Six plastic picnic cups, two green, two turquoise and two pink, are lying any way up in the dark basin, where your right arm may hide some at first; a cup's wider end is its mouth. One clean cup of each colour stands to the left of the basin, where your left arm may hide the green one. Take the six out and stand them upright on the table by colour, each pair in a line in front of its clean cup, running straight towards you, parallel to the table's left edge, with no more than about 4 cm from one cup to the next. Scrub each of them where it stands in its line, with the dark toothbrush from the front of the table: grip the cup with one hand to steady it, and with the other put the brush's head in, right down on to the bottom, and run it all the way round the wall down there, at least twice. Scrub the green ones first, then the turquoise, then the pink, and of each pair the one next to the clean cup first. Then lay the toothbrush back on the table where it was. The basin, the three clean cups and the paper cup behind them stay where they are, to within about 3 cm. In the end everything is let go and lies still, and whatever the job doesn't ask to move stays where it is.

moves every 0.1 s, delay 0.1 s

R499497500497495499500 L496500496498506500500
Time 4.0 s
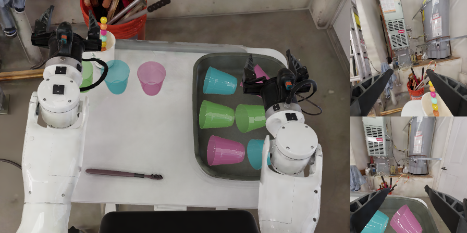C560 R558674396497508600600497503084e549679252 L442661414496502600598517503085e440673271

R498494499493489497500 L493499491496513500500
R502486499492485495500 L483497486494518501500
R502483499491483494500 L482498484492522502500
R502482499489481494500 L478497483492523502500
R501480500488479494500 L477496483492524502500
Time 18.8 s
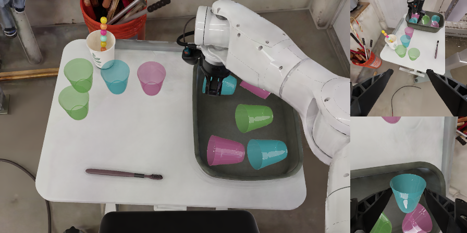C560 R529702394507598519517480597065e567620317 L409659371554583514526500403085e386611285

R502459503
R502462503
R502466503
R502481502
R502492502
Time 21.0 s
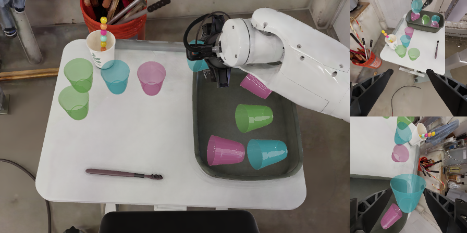C560 R514671388467578554491441580065e596620301 L409659371554583514526500403085e386611285

R469498479503496527490
R466504478500501529490
R463507479499504530490
R458512479497507531490
R456515480496510531490e486549481
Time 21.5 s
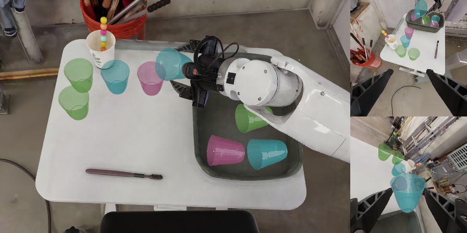C560 R496670380435548559526441577065e598636290 L409659371554583514526500403085e386611285

R450521481493512530490e473556483
R447526483490514531490
R449531488487515529490
R451537492484515526490
R461539497486512520490
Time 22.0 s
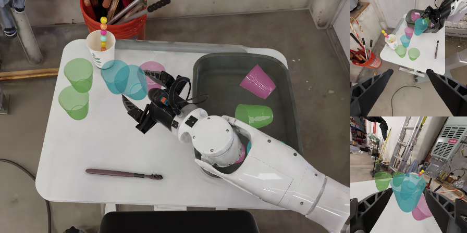C560 R471682375434523571568479570065e583659283 L409659371554583514526500403085e386611285

R469540498487509515490
R484535501491506509490
R492528500496503504490
R499520501
R498514499e493505494
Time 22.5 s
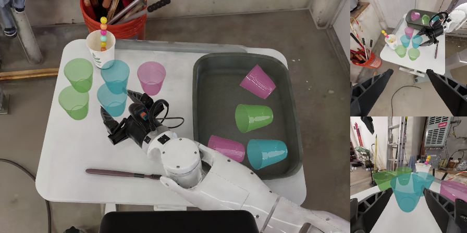C560 R463697375437522575576497565065e569669280 L409659371554583514526500403085e386611285

R499506499499500501514e495504495
R500503499499500501514
R500500500500500500512
hold
hold
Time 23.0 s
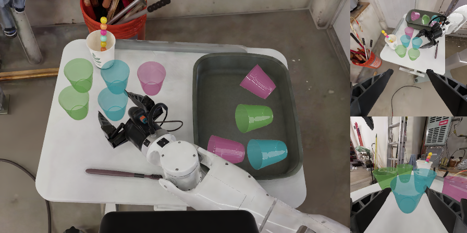C560 R463699375437522574576498565078e569669278 L409659371554583514526500403085e386611285

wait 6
R509496490
R519493479
R526490475499498494500
R528487474498495489500
R527477483498493484500
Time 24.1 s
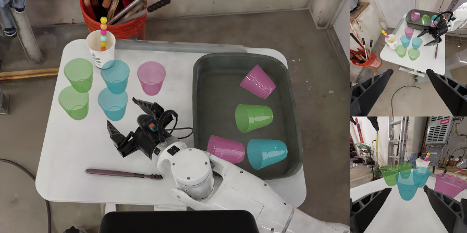C560 R471695365436529572573493568078e579666276 L409659371554583514526500403085e386611285

R526476490498491480500
R528466503497491480506
R532466512495491480506
R539463524494493483500
R546465531492496485500
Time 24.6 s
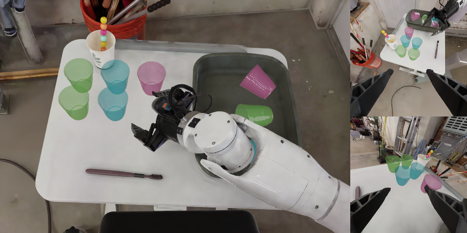C560 R487684364441560555555479581083e591652284 L409659371554583514526500403085e386611285

R553470536492499486500
R556475538493501486500
R559485536493504485500
R560491535493507484500
R562496532494510482500
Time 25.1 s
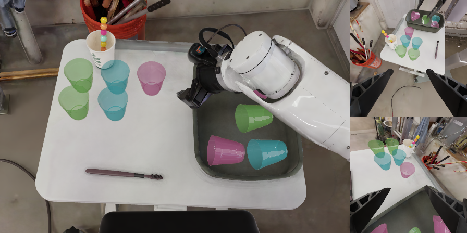C560 R513677380460581543551480584083e596629297 L409659371554583514526500403085e386611285

R566497531496511480500
R567502528496512480500
R565507525494514481500
R556515519491512484500e475456519
R551519517489511486500
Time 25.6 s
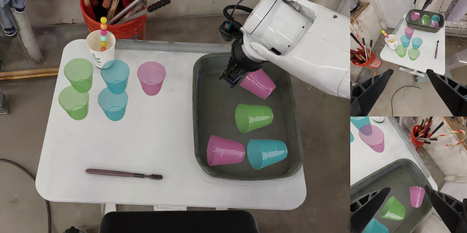C560 R543682391496593536561474575083e592604306 L409659371554583514526500403085e386611285

R539522511488508491500
R529522508489506495500
R517513505494504498500
R507505502e491496504
Re496495502
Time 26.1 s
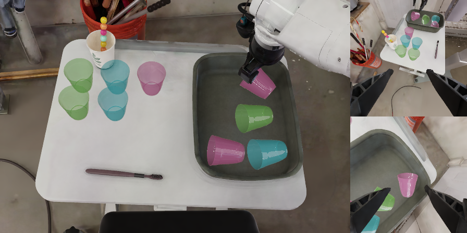C560 R554690393506598521566480573083e582599312 L409659371554583514526500403085e386611285

R502498501
R501499501
hold
hold
hold
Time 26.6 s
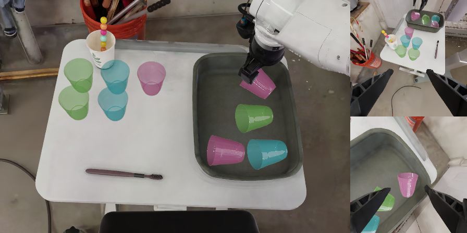C560 R555690394507597521565480573083e581598312 L409659371554583514526500403085e386611285

R501508502
R501516504
R502526504
R503531504499501499500e486513508
R504530504e485511507
R505526504
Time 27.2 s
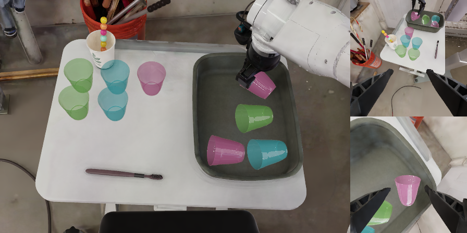C560 R555701397507598521566480573083e577603315 L409659371554583514526500403085e386611285

R504519502
R502514500
R501507500500500500460
R501504500500500500460
R501502500500500500460
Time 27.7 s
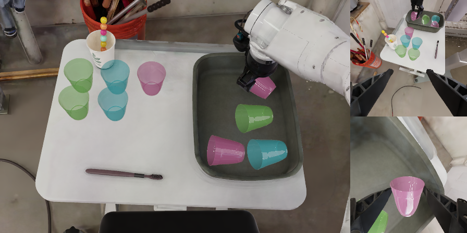C560 R556706398507597521566480572067e574606316 L409659371554583514526500403085e386611285

R501502499500500500460
R500502499500500500460
R500502499500500500460e497497501
R500488499
R501474499
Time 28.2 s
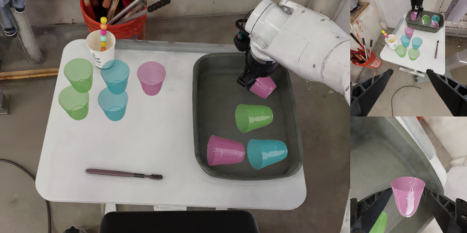C560 R556705397507598521566480572067e575604316 L409659371554583514526500403085e386611285

R500462502
R502459503
R501462502
R501466502
R501480501e497484498
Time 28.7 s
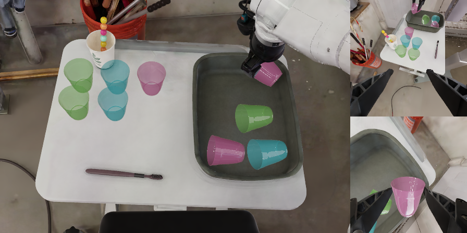C560 R556688397507598521566480573067e576595314 L409659371554583514526500403085e386611285

R502492502e496490500
R502498501
hold
R500498501
R500498501
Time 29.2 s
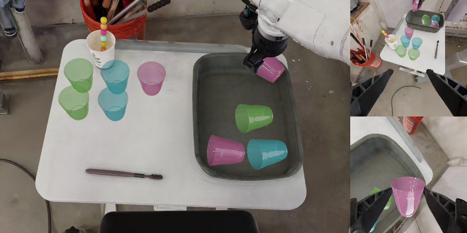C560 R556686397507598521566480572067e576592314 L409659371554583514526500403085e386611285

hold
hold
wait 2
R491494497505499503490
R482488495511498506490
R471484490516496510490
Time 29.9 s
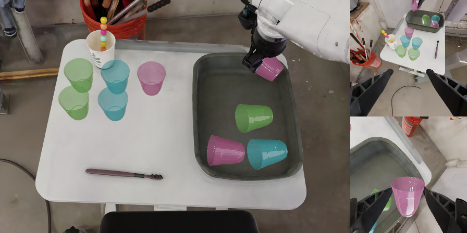C560 R553684397504596529566476571067e581591311 L409659371554583514526500403085e386611285

R464483488519494511490e538495474
R458487483520493512490e534501475
R458490483521493512490
R455496480520495514490
R454501479520497514490
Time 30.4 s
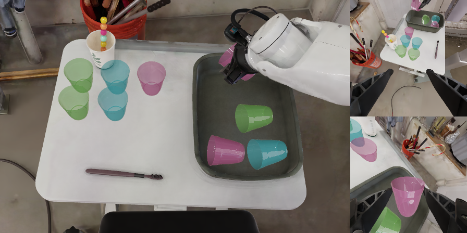C560 R535677393483578560565463566067e596593301 L409659371554583514526500403085e386611285

R452504478518501516490
R451506477516504518490e501538504
R450506477514507519490e491545511
R449508475512510522490
R447513476511511523490
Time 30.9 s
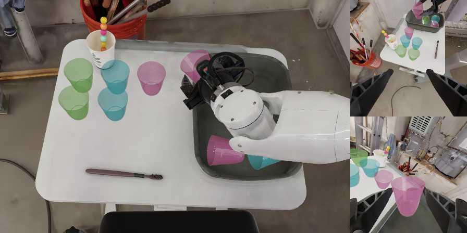C560 R509675384471540587584468543066e594613303 L409659371554583514526500403085e386611285

R449520477511511523490
R457528481510511521490
R463536483509510519490e452567499
R474538488507508514490e461561489
R483542490503507511490
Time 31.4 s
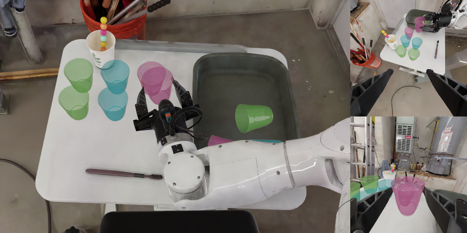C560 R489686376478511597597495522066e574638308 L409659371554583514526500403085e386611285

R492534495501504506490
R495527497
R500517500e497518487
R500512499e500517486
R503508500500502501514
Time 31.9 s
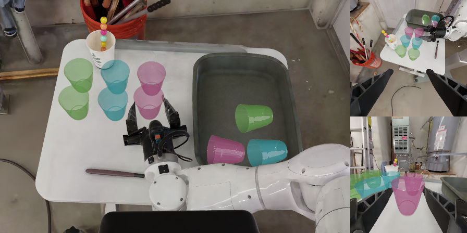C560 R486697375481509598598500519066e566650304 L409659371554583514526500403085e386611285

R503504500500501500514
R500501500500500500511
hold
hold
hold
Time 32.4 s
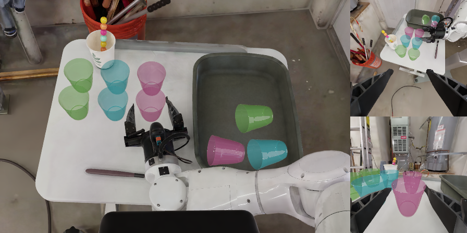C560 R487698375482509598598500519079e567652302 L409659371554583514526500403085e386611284

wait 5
R504498486 L511504497507500500460
R507496473500499499500 L521508493514501499460
R508494467496496495500 L533515485516503498460
R511490468494494492500e536496485 L541518483517504497472
R515480480492490488500e547483487 L550521481514504497484
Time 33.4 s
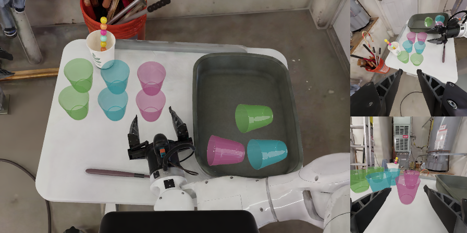C560 R489695365479512597597494522079e574650300 L418662370556576532526520406034e381612272

R519478488488487485500 L555523481511504497495
R521470499488485483505 L560523482507504497500
R522468504489484481505 L561523483504504498500
R526472507489484480500 L562522484500505498500
R529477509489484480500 L562522484497505498500
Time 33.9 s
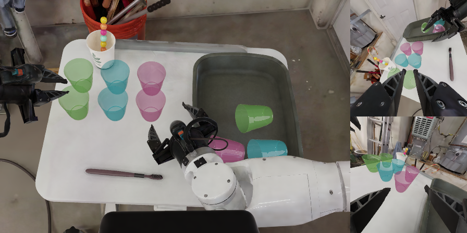C560 R499688360463544582582474551083e596632296 L446671364561568541522535409024e379613265

R533483510490484480500e526460483 L557523481494507498500
R535488511490485480500e519467485 L553525475491510498500
R537492511489485480500 L536526466489512496500
R537492513489485480500 L523526459487514494500
R539493513489485479500 L503525458486513493500
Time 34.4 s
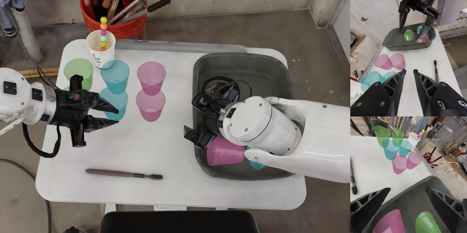C560 R517685362465578552544465583083e606610292 L471685348571568517505519402024e382621273

R538494512489485479500 L494521457487512492500
R537495511489485479500 L485518465489508493500
R537497510488484478500 L483513471491506494500
R535500510488484478500 L488508485495503497500
R535504510488484478500 L495504496
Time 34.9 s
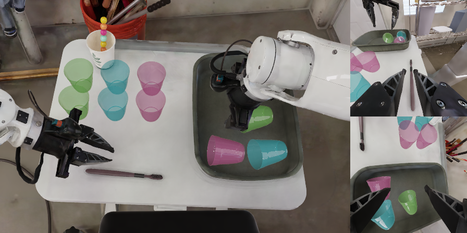C560 R535685364487597523505478597083e598594299 L467691332580560494491502400024e382622271

R532509509489485479500
R529512508490486480500
R522512505491488484500
R518511504493491487500
R510508502496496493500
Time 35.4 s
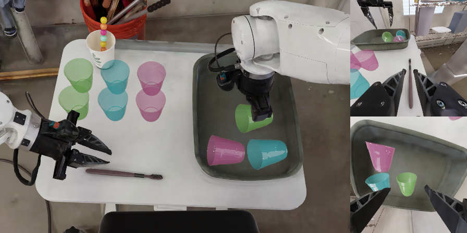C560 R548690367514599505477498597083e583587308 L466691332580560494491502400024e382622271

R503504501499499498500
hold
hold
hold
R501509500 L500510500
R502517500 L500520500
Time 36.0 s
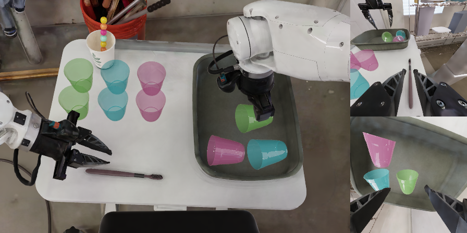C560 R549692368516599505476499597083e580588311 L467693332580560494491502400024e383624272

R503526499499499499500 L500529499
R504530500 L500533500500501500500
R504529499 L500531500
R504526499 L500527500
R502518500500499499500 L500519500
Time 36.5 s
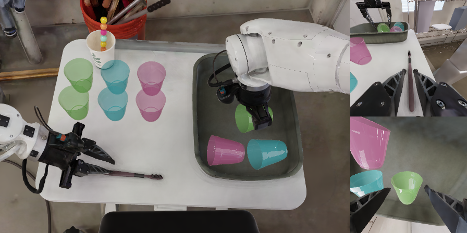C560 R550705368516599504475500597083e579594313 L467707332580559493490502401024e385629274

R502513500 L500513500
R501506500500500500460e502507500 L500506501
R501502499500500500460e503505499 L499502501
R499500500500500501460
R499500500500500500460
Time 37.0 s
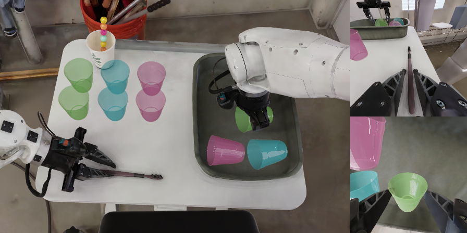C560 R551708368517598505474500597063e579597313 L467710332580559493490502401024e386631275

R499500500500500500460
R499500500500500500460
R499486500
R500473500
R500462503
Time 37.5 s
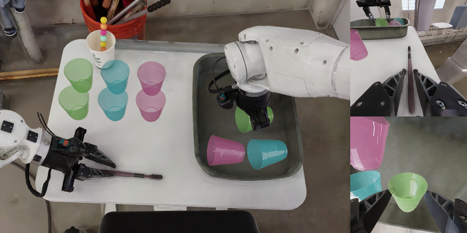C560 R551705367517598504474501597063e580596313 L467710332580559493490502401024e386631275

R500460502
R499462502
R499466503
R499480502
R500493502e504500498
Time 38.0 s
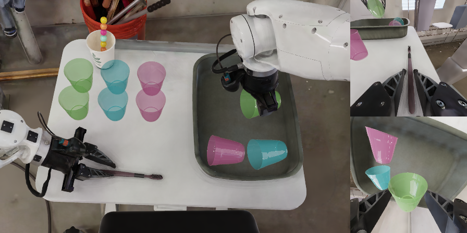C560 R551688368517598505474500597063e582587309 L467710332580560493490502401024e386631275

Re504503499
hold
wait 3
L500501500
L500502500
L500503500
